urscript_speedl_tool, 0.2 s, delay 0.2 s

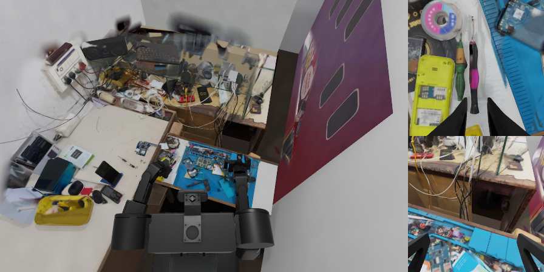R 208 1174 524, -2 40 92, 100 -1 2, 99. L -189 1275 484, 25 90 35, 82 -1 -57, 23. Camera 1314, 2 87 49, 100 -2 0

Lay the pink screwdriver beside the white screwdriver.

speedl(in_tool([0.000, 0.000, 0.000, 0.00, 0.00, 0.00]), a=5) # right
rq_move(2) # right
speedl(in_tool([-0.022, -0.005, 0.044, 0.02, -0.01, -0.04]), a=5) # left
rq_move(196) # left
